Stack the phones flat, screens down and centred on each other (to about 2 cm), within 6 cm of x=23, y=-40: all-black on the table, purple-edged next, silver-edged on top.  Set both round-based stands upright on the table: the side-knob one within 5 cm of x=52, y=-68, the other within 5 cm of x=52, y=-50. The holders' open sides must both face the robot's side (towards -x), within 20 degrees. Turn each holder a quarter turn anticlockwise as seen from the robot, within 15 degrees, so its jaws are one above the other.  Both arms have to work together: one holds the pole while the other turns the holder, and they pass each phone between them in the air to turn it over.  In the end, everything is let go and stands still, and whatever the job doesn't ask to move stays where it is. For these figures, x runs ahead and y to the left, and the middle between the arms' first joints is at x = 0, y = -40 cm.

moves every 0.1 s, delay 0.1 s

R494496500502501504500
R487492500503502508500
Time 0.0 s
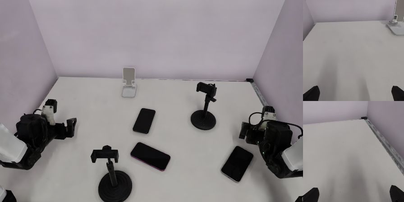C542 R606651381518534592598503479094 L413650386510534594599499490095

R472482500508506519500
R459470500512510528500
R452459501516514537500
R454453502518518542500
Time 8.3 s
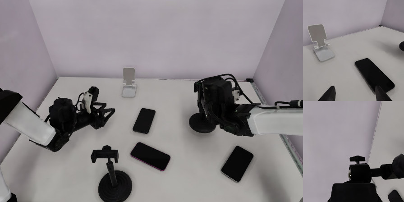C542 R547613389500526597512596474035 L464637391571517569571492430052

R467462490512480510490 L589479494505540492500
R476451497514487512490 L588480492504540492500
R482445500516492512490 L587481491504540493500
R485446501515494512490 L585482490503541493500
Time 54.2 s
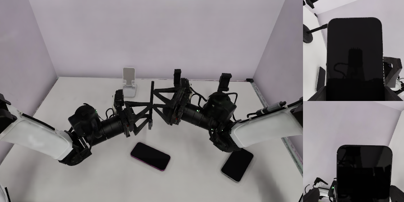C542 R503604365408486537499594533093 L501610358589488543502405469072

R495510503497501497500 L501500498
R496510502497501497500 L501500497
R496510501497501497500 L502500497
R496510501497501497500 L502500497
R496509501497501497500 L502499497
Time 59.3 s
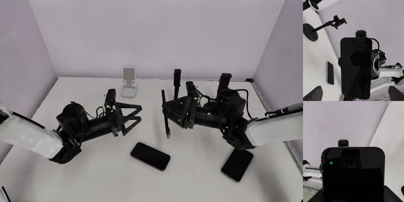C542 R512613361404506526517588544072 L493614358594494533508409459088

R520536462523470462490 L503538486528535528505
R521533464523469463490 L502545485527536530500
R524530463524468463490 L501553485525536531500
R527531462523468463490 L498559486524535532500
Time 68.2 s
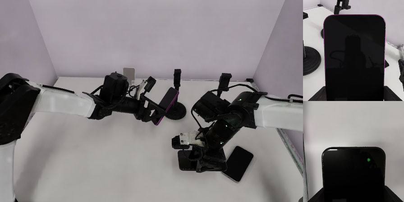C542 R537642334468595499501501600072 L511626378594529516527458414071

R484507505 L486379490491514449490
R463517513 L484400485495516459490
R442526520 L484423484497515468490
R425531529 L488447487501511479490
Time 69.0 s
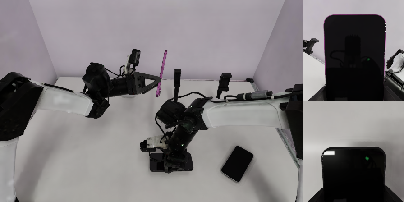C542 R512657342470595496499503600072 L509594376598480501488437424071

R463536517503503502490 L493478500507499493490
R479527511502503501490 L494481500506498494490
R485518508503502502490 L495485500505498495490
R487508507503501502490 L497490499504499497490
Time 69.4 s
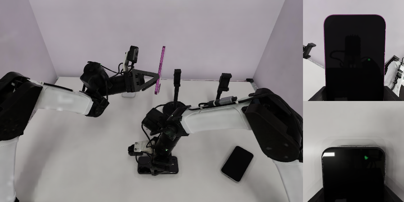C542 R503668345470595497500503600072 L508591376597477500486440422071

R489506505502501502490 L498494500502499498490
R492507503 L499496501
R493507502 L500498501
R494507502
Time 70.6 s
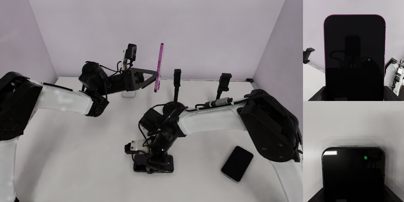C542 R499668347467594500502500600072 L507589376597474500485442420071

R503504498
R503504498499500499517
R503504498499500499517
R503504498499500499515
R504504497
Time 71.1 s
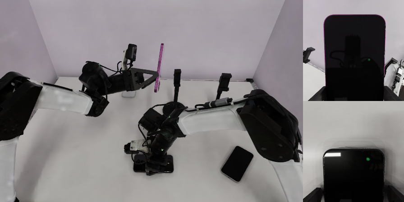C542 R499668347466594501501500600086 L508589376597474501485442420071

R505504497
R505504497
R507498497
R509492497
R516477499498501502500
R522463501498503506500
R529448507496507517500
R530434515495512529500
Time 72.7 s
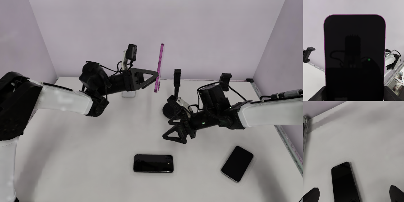C542 R515634363412546512529532590093 L508589376597475501485442420071

R514376524499515555500
R518373522500516555500
R515379518501514550500
R512388517502514544500
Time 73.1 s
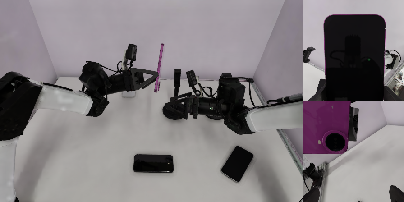C542 R516610372404505526525551582093 L508589376597475501485442420071

R506414514502511532500
R501434514503509522500
R499453508504506514500
R502467505504505509500
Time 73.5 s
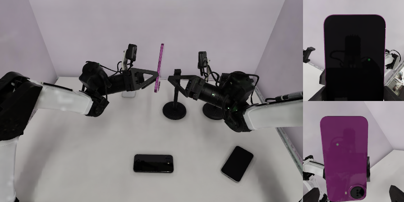C542 R515591377408480535517559579093 L508589376597475501485442420071

R506473503505505507500
R507474502506504506500
R506474501506504505500
R506475501506504505500
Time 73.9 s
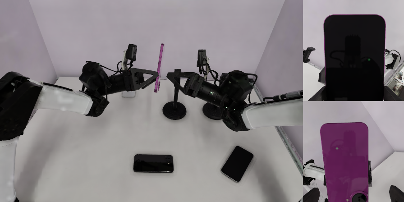C542 R515590378409478536517561578093 L508589376597475501485442420071

R506476500506503505500
R505479499506502504500
R504484498504501503500
R503489497503501501500
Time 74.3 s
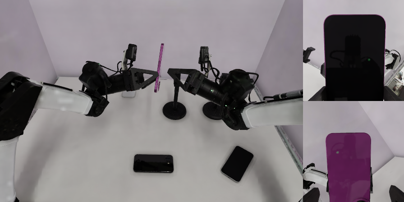C542 R515586378411474538517558579093 L508589376597475501485442420071

R503492497
R502495498
hold
R499505501
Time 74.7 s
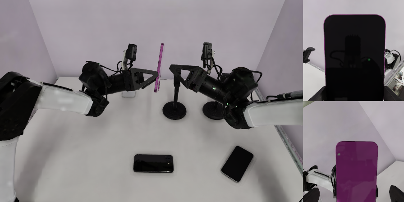C542 R516583377412471538516556581093 L508589376597475501485442420071

R499506502
R499506502
R499506502
R499506502
R499506501
R499505501
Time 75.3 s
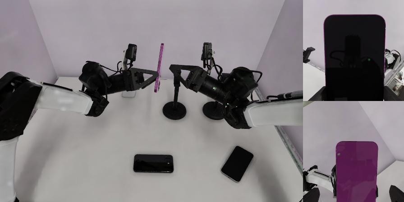C542 R516583378412472538516557581093 L508589376597475501485442420071

R499504501
R499504501
R499503501
R500503501
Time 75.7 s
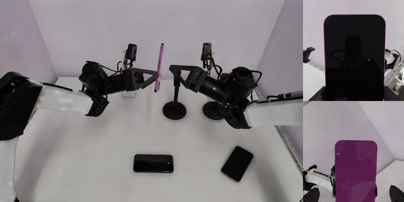C542 R516583378412472538517557581093 L508589376597475501485442420071

R500503500
R492501504499499501500
R487499506
R483497508
R486497504499499502500
R487496503
R489498504
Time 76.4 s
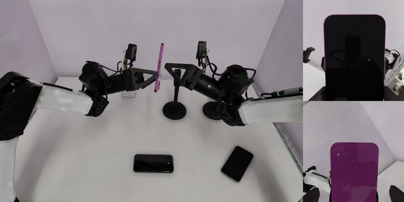C542 R513583379411472537516557581093 L508589376597475501485442420071

R488497505499499502500
R488497504
R489498504
R489498503
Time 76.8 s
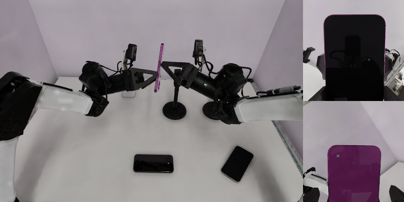C542 R510582381411471536515556581093 L508589376597475501485442420071

R490498503
R492499502
R494501501
R496501501
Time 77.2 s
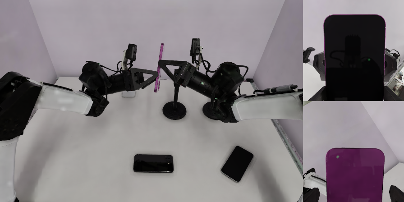C542 R508581381411471536514556581093 L508589376597475501485442420071

R496501501
R496501501
R496500501
R497500500
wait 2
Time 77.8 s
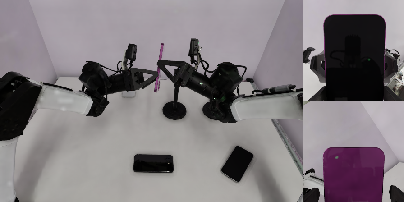C542 R507582382411471536514557581093 L508589376597475501485442420071

hold
hold
R500500500500500501460
R500499500500500501460
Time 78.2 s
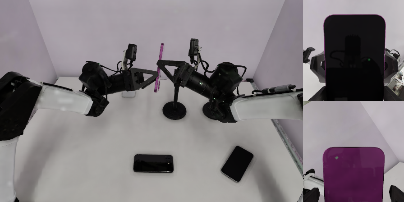C542 R507582382412471536514557581087 L508589376597475501485442420071

R500500500500500501469
R500500500500500501480
R500499500500500501480
R500500500500500501480
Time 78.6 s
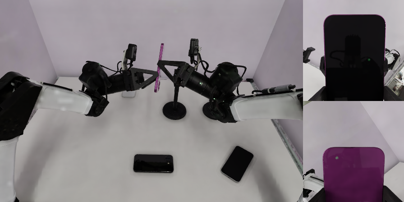C542 R507582382412471536514557581070 L508589376597475501485442420071

L500500500500500500518
L500500500500500500518
L500500500500500500516
R502495498 L500503501
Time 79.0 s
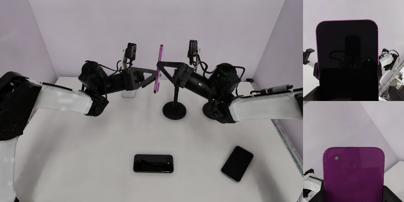C542 R507583382412471537514559580070 L507588376596474500485443419087

R503494498 L500504501
R503493499 L501504501
R506498496502500499490 L494506500
R509502493503499497490 L488509500
R510520484505495488490 L473520496491501503500
R511538475506492478490 L459531492484502505500
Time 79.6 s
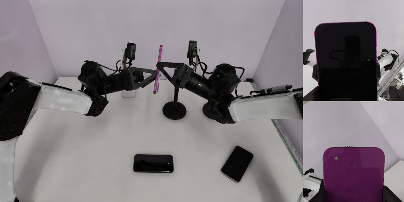C542 R507584381411472536514559580070 L506588376597474501485443419087

R506554466509487466490 L454543485471505508500
R502562463511484459490 L457551480461507510500
R496568460512481454490 L465556475454509511507
R494577458511479451490 L471559473450509512507
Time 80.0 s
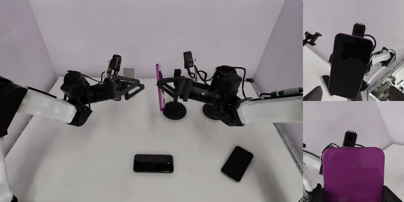C542 R507597375404497527522549584070 L493598371598480505488425435088

R492580459510478450490 L478549479457508511505
R489576455510476451490 L483541484464506509500
R490577454510476451490 L490530492475505507500
R493586457509477449490 L494526495481503505500
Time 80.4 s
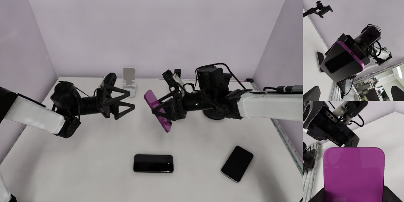C542 R503616366408537514526529592070 L486607365599489504491408463093

R498594459507479447490 L497522498486502505500
R502594461507479447490 L497520499488501504500
R505588464506481450490 L497520499490501504500
R507582467506482453490 L497519499490501504500
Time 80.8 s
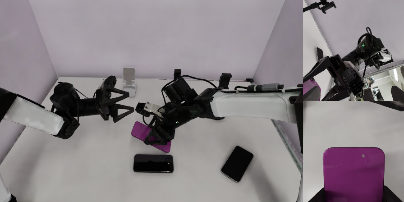C542 R497641355434575503517510598070 L486609365599490504492405469093

R511570475504486464490 L498517499492501504500
R514559482503490474490 L499513501494501503500
R517540490500494484490 L499509501496501502500
R514525496499496491490 L500506501
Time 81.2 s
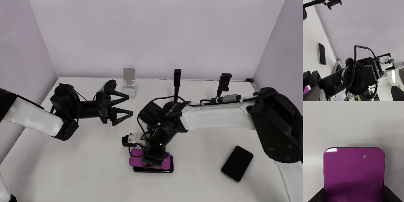C542 R496662348462593502506500600070 L485612364600493504494403475093

R511514496498497495490 L500505501
R509510494497497496490 L501504501
R509509494497498497490 L501504501
R508509493496498497490 L501503501
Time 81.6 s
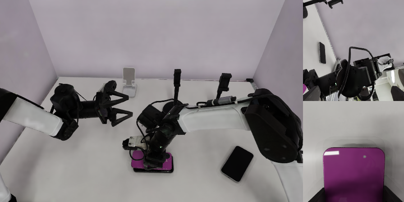C542 R498664348466594504505498600070 L485612364600493503494403477093

R508509493496497497490
R508508492496497497490
R508508492496498497490
R507508492496498498490
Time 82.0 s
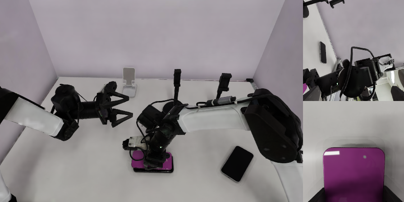C542 R498665349466594504504497600070 L485613364600494503495403477093

R507507493496499498490
R506505494496499498490
R504504494497500498490
R504504494497500499490
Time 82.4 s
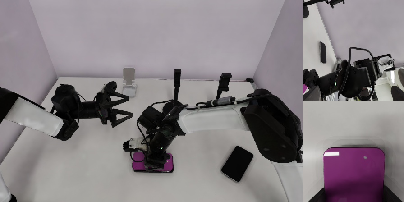C542 R498665348467594503502498600070 L485613364600494503495403477093

R503503495497500499490
R503503498
R502502498
R501502498
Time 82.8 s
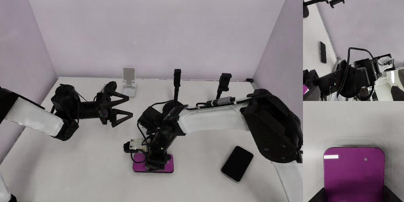C542 R499666347467594501502500600070 L485613364600494503495403477093

R501502499
R501502499
R501502499
R501502499
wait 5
R501501500500501499518
R501501500500501499518
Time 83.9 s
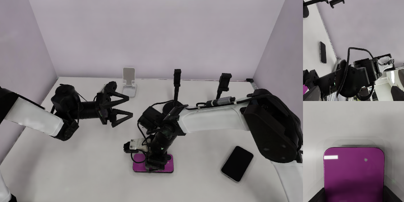C542 R499666346467594500502500600071 L485613364600494503495403477093

R501501500500501499516
R501500503
R501500503
R501500503
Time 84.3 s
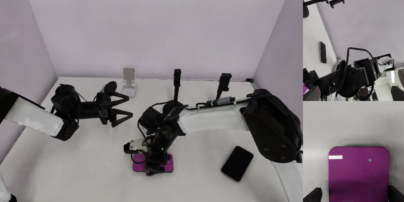C542 R499666346467594499502502600087 L485613364600494503495403477093

R501501503
R503495503
R505489503
R514477502501504499500
R521466501501508500500
R535463501502519500500
R542460502503530502500
R542461505505539504507
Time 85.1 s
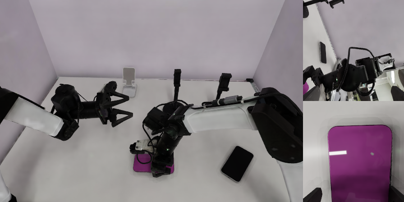C542 R508665343473596499512505599087 L485613364600494503495403477093

R538464508507544506507
R536469512508547507505
R535473514509549507500
R535475516510551508500
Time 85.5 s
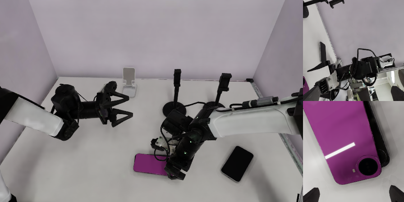C542 R525661340480598509549502587093 L485613364600494503495403477093

R535475516511551508500
R537477516511552507500
R538478516511552507500
R540480514510552506500
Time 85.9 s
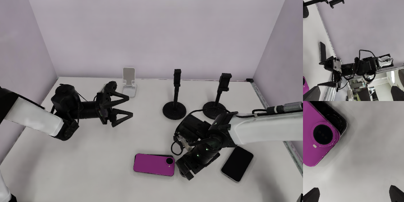C542 R538659339489597521583498556093 L485613364600494503495403477093

R544483511509552505500
R546484509508551504500
R547485508508551503500
R549485506508551502500
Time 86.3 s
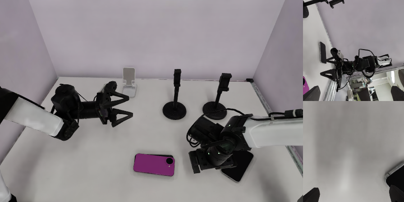C542 R552658340501596527599497510093 L485613364600494503495403477093

R549486505508551501500
R550487504508550501500
R549487503508548500500
R540488503507539500500
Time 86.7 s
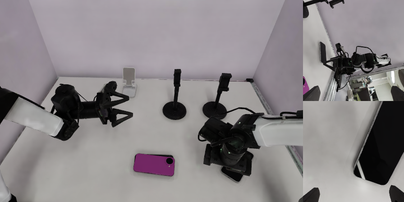C542 R566658339515596525593495463093 L485613364600494503495403477093

R530487503507529500500
R518488504507517500500
R510488505507509501500
R505489507506504501500
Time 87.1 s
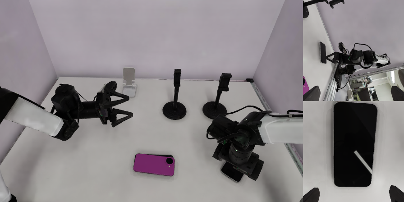C542 R574657338522595521578495438093 L485613364600494503495403477093

R503489508506502501500
R503489508506501500500
R502489508506500500500
R501490507505500500500
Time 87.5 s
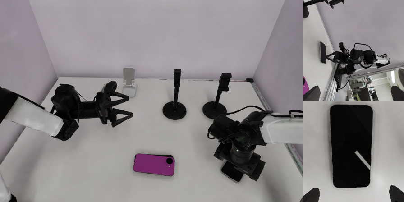C542 R575656338523595522576496436093 L485613364600494503495403477093

R501493506504500500500
R500496504
R499498503
R498498502
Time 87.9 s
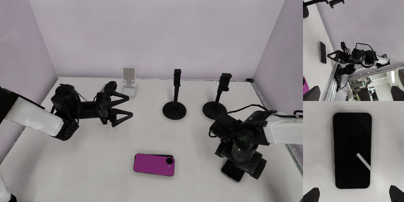C542 R576655340523594525576498435093 L485613364600494503495403477093

R498498502
R498499501
R498499501
R498499501
R498499501
R498499501
R498499501
R498499501
R498499501
R498499501
R498499501
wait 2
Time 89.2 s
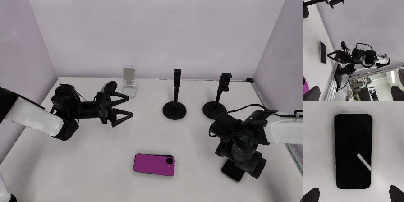C542 R575654340523594525576499435093 L485613364600494503495403477093

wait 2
R504514504
R507527509
R511537511
R513546509
R510539505498498499500
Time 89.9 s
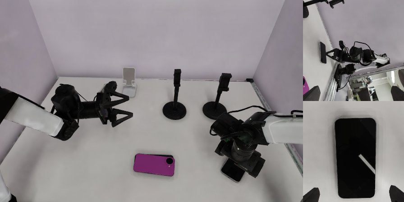C542 R577659343523594526575500434093 L485613364600494503495403477093

R505529504
R502518502
R502514499
R504513495497499499500
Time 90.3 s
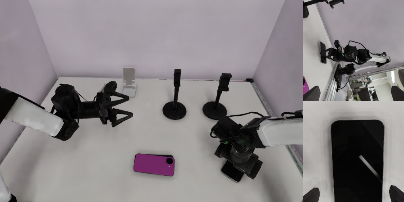C542 R578664346522594528576502435093 L485613364600494503495403477093

R505513493496499498500
R506513492496499498500
R506513491496499498500
R506511492496500498500
